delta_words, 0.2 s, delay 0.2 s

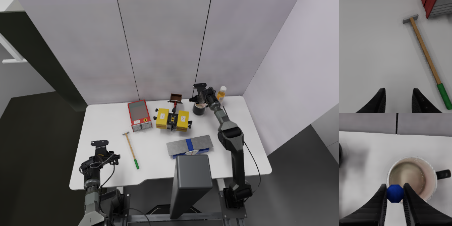R 189 918 703, -8 87 48, 99 1 14, 18. L -318 896 326, -2 86 52, 100 -1 6, 29. Camera 1072, 0 84 55, 100 0 0

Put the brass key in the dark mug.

R right 15 up 3 away 13 tipaway 1 ccw 2 close 18 L right 0 open 1
